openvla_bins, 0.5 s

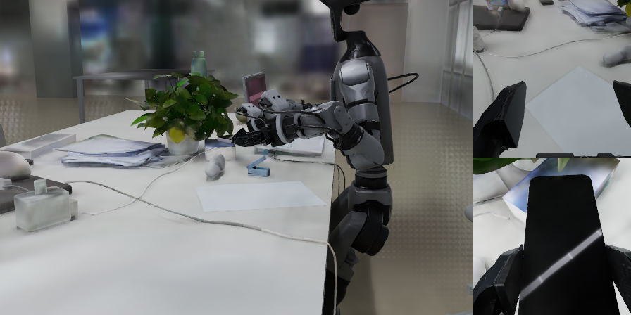R 19 -56 1638, -56 46 69, 74 -10 67, 71. L 29 -44 1138, -79 17 59, 55 -23 80, 80. Camera 373, 0 -98 -22

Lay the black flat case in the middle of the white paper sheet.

133 124 93 129 90 121 99 128 128 128 128 128 128 255
